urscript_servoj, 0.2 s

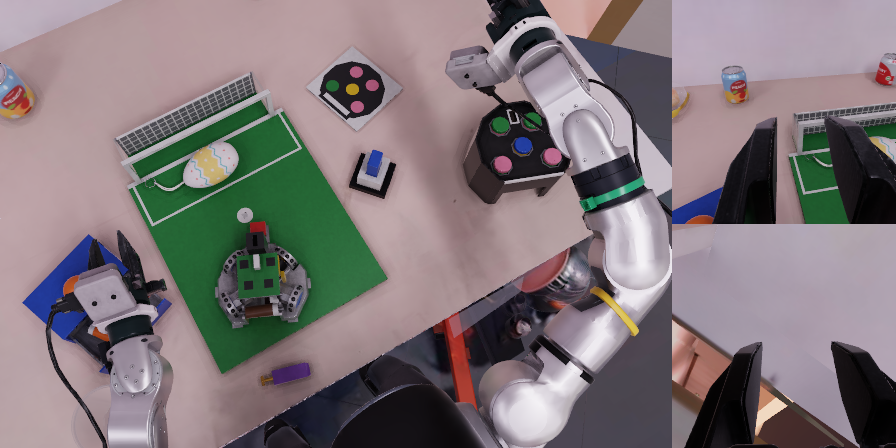R joints -117 -92 95 28 -19 -8 31, 414 -377 346, 93 -29 -23, 35 51 79, 41. L joints -37 49 -5 -18 -60 36 21, 419 166 213, 98 -18 -8, -18 -98 1, 27. Camera 93 36 915, 27 -17 -95, -52 -85 0
servoj([-2.0364, -1.5991, 1.6533, 0.4862, -0.3355, -0.1471, 0.5365]) # right
rq_move(131) # right
servoj([-0.6381, 0.8496, -0.0858, -0.3088, -1.0532, 0.6357, 0.3710]) # left
rq_move(174) # left

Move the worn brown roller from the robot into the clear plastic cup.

servoj([-2.0470, -1.5830, 1.6297, 0.4707, -0.2754, -0.0867, 0.5679]) # right
rq_move(129) # right
servoj([-0.6297, 0.8692, -0.1014, -0.3097, -1.0022, 0.5907, 0.3049]) # left
rq_move(169) # left
